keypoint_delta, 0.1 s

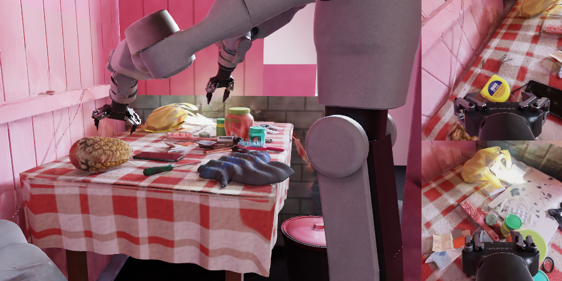R 20 161 1505, -22 80 55, 89 -7 45, 64. L -314 233 1240, -31 73 61, 95 21 23, 102. Camera 329, 0 21 98, 100 0 0

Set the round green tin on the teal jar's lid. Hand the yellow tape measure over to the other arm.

R476531505508494518507497500 L477499515510514478507512495
